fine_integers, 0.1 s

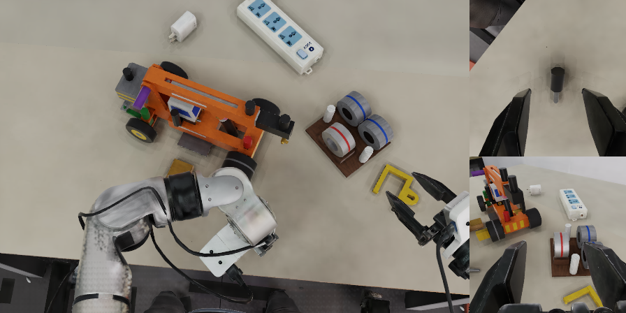R 305 -216 161, 68 71 -20, 72 -69 0, 46. L 232 -11 40, 8 -7 -99, 67 74 0, 42. Camera 60 -6 935, 32 5 -95, 15 -99 0
30550,-21571,16088,-19432,-8234,-15827,4564,23228,-1063,3996,10924,28394,-514,4188

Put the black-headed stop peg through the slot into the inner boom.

30561,-21577,16078,-19428,-8230,-15828,4662,23348,-1076,2692,10773,28427,-463,4070
